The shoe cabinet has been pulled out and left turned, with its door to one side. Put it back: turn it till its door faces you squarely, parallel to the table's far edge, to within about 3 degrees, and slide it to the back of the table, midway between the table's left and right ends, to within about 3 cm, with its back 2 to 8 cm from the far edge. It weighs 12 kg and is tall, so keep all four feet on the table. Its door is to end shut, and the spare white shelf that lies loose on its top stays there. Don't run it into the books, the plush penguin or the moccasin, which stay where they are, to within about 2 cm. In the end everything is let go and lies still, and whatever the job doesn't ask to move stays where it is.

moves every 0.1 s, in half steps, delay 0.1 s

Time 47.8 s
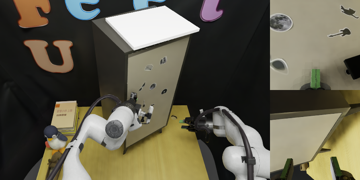C546 R592784447415541533539591488067e627686333 L508693422525546585485589456000e441697267

R499498473494504499524 L445514532498506500500
R496508479494502499515 L445514532498508500500
R496510481493502496506 L447514532496508499500
R497508485495502497500 L447514532496506499500
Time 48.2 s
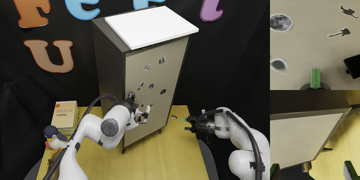C546 R592783446415541534539591487091e630685329 L506693422528547584483588456000e438697268

R498504487 L447514532498506500500
R500498490 L444514534498506502500
R503496495 L440514535498506502500
R503496496 L438514535496506501500
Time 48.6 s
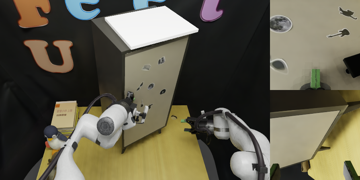C546 R592784444416542533539591485091e631685328 L505693422531547583481588457000e435698269

L436514536
L438514536496504501500
L440512537496504501500
R500504502 L442512537496506501500
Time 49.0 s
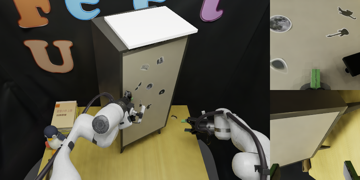C546 R592783443416542534539591485091e632685327 L502693423533548581480588457000e432699270

R500504502 L444512538498506502500
R500504502 L445512538498506500500
R502504502 L445512538498506500500
R502504502 L445512538498506502500
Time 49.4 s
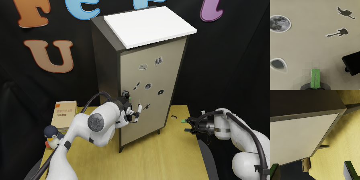C546 R592783443416542533539591485091e632685327 L499693423536548580478588457000e429699271

R502504502 L447512538496506501500
R502504502 L447512540496506501500
R502504502 L445512540498506502500
R502502502 L445512540
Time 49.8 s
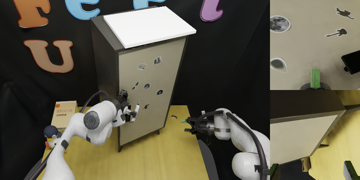C546 R592783443416542533539591485091e632685327 L497693424538549578477587457000e427700272

R500502502 L445512542498506502500
L447512542498506502500
L449510543498506500500
L451510541498506500500
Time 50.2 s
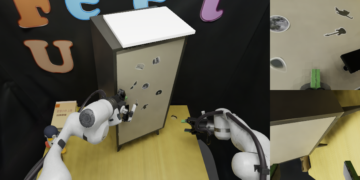C546 R592784443416542533539591485091e632685327 L494693424540550577475587457000e425701273

L455510542
L457510542500506500500
L457510542
L456510544
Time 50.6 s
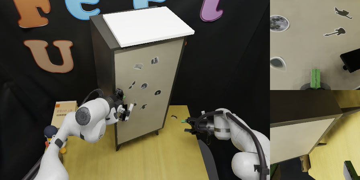C546 R592784443416542533539591485091e632685327 L493693425542550576474587457000e423702274

L455510544500504500500
L452510546
L452510547500506500500
L454510548
